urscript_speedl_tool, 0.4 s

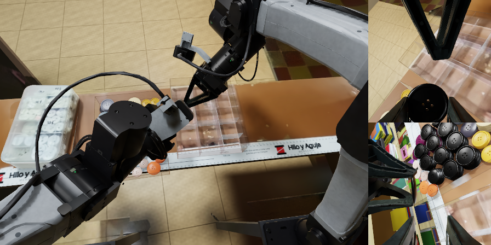R 33 413 247, -64 65 -42, 19 65 74, 29. L -18 422 211, 41 52 74, 67 38 -64, 35. Camera 558, 5 91 42, 100 -5 0

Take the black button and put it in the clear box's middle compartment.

speedl(in_tool([0.002, -0.002, 0.013, 0.05, 0.04, 0.06]), a=5) # right
rq_move(182) # right
speedl(in_tool([0.008, 0.000, 0.006, 0.08, 0.20, -0.04]), a=5) # left
rq_move(181) # left
